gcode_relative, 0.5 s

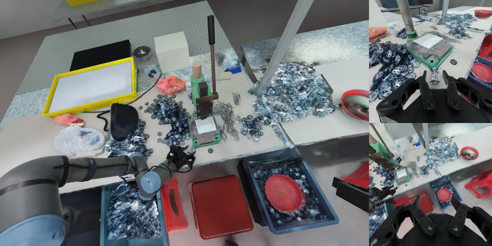R 378 -527 435, 50 3 -87, 1 -100 -3, 87. L 503 -91 36, 73 -33 -60, -42 -91 0, 48. Camera 265 -210 822, 44 21 -87, 24 -96 -12

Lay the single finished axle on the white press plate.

T2 G91 G1 X6.5 Y-4.7 Z-12.8 A0.0 B0.0 C0.0 S48.3
